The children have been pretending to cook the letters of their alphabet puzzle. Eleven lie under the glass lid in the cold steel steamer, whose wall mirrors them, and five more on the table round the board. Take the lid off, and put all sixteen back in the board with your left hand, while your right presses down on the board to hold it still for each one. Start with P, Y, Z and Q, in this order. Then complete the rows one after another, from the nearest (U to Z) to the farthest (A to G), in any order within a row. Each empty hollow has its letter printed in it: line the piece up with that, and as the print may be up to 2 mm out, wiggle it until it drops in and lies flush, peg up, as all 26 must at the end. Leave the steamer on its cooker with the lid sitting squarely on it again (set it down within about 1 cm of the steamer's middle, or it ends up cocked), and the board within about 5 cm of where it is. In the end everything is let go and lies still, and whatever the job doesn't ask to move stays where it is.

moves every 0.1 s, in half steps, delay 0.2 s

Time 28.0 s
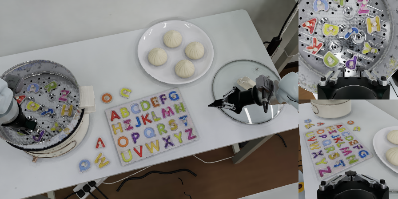C565 R546747354427568506508500600000e635660274 L406725320500600500597500478026e422577268

R452558485499492502500 Le514500508
R486552496
R495538495
R498518499
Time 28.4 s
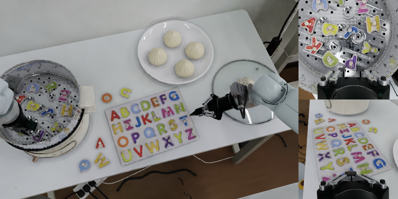C565 R533756349429570497496500600000e628667279 L407726319500600500597500478026e423577269

R501508498
hold
hold
hold
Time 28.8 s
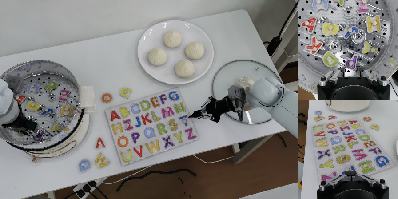C565 R533760349429570497496500600000e627669279 L407726319500600500597500478026e423578269

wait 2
R501510498 L501504502
R502518494 L503506505
R502524492 L502510509
R502524492 L503512511
R501520496 L504514509
R501516498 L504514507
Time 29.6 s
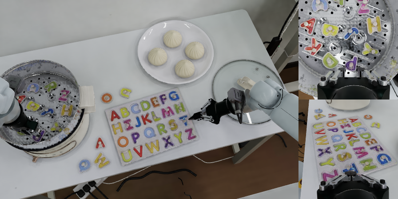C565 R533763348429570497496500600000e627670279 L407727320500600500598500478026e424579270

R498510499 L500512506
R498508499 L501510504
R500506500 L499508504
R501506498 L501506504
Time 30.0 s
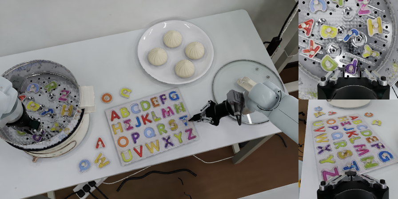C565 R533765347429570497496500600000e626671279 L407730321500600499598500478026e424581271

R502506499 L501502504499500502475
R502506499 L501500502499500502475
R502506499 L502500501500502500485
R502506499 L498500499500500500493
